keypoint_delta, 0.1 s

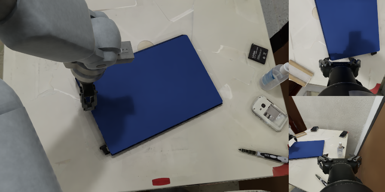R 509 699 237, -30 58 76, 93 2 36, 102. L -38 847 282, -10 100 0, 25 3 -97, 95. Camera 858, 14 94 31, 99 -15 0

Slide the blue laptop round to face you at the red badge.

L506501485503497498501503489
